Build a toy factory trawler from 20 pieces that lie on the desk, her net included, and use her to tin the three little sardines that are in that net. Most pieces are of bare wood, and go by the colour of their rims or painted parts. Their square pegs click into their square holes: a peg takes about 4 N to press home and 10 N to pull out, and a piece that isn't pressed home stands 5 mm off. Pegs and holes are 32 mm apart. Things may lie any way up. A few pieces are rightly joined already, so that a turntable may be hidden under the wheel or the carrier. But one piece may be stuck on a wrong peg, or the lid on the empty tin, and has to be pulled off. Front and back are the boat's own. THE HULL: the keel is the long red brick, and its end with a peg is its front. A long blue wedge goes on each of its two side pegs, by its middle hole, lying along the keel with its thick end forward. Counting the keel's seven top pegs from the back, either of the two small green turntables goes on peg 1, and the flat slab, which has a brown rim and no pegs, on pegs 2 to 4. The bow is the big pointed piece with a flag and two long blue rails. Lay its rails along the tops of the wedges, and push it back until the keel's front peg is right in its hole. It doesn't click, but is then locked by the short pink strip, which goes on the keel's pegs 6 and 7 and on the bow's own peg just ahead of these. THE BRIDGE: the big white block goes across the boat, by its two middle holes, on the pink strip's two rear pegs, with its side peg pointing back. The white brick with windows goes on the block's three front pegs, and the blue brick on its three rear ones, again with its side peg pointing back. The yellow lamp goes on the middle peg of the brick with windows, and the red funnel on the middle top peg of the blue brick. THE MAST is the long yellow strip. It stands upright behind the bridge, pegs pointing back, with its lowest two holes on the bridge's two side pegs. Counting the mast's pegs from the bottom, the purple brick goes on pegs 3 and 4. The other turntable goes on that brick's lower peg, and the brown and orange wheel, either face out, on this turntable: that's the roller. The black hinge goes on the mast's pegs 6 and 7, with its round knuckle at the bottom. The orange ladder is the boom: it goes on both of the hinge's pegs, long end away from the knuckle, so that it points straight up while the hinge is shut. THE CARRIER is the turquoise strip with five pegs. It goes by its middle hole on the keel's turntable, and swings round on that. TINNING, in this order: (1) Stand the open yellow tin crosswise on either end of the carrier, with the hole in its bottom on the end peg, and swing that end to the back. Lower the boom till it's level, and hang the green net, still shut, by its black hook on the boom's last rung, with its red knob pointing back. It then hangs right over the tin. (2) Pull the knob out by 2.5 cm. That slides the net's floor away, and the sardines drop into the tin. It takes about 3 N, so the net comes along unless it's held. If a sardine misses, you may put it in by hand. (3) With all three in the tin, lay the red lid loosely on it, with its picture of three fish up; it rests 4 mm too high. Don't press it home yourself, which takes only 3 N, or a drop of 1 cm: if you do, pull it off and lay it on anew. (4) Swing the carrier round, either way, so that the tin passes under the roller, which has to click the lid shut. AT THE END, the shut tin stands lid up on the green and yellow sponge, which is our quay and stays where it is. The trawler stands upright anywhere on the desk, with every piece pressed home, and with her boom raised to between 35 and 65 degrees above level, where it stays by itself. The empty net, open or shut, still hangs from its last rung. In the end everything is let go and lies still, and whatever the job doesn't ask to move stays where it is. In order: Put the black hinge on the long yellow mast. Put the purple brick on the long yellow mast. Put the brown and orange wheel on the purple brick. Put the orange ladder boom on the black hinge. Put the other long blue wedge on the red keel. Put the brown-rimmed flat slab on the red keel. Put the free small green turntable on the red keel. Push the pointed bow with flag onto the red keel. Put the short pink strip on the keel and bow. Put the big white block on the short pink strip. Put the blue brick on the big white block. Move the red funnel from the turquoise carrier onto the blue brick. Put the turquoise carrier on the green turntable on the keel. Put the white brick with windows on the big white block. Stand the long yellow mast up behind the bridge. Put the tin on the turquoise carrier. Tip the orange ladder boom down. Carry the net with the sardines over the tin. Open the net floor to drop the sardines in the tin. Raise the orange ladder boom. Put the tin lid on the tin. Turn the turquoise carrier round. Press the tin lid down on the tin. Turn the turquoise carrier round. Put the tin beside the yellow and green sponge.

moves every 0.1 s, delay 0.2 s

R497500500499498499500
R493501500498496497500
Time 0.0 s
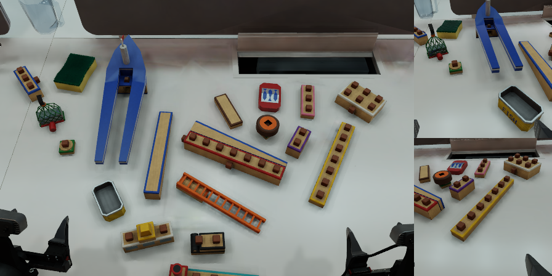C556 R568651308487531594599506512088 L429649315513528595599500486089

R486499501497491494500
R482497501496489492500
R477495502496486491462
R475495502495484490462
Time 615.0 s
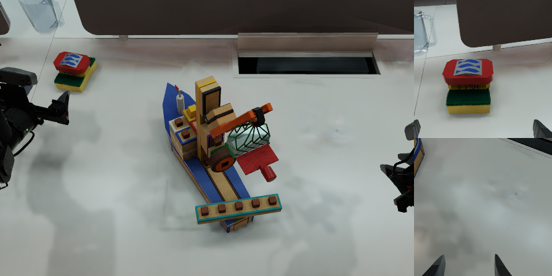C556 R575633329461565566586499551039 L412656392524521595597501476087

hold
hold
hold
hold
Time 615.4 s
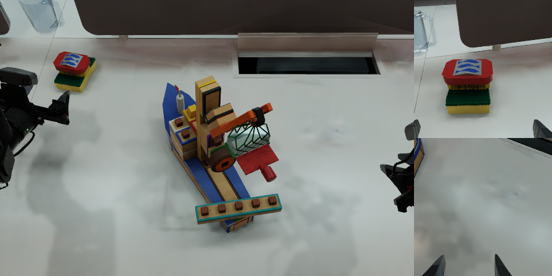C556 R575633329461565566586499551039 L412656392524521595597501476087

hold
hold
hold
hold
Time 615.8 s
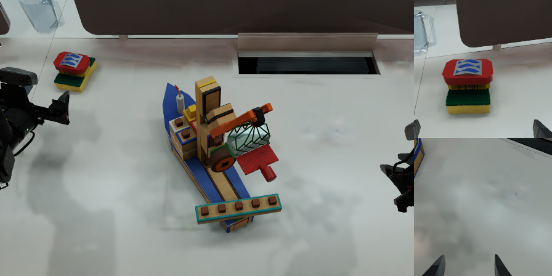C556 R575633329461565566586499551039 L412656392523521595597501476087

done
